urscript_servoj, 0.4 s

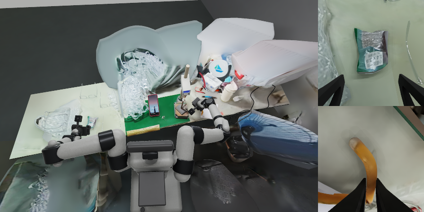R joints -27 56 -33 -79 -53 -30 -46, 487 -365 14, 26 2 -97, 73 66 21, 13. L joints -39 100 -79 -99 77 -10 -11, 310 490 97, 65 -6 -76, -10 -100 -1, 72. Camera -188 -24 1273, 48 -2 -88, -4 -100 0
servoj([-0.4727, 0.9700, -0.5744, -1.3756, -0.9164, -0.5250, -0.8075]) # right
rq_move(219) # right
servoj([-0.6795, 1.7398, -1.3872, -1.7233, 1.3361, -0.1788, -0.1970]) # left
rq_move(52) # left

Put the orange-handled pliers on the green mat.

servoj([-0.4721, 0.9712, -0.5777, -1.3834, -0.9135, -0.5180, -0.8109]) # right
rq_move(243) # right
servoj([-0.6795, 1.7398, -1.3876, -1.7233, 1.3362, -0.1778, -0.1970]) # left
rq_move(48) # left
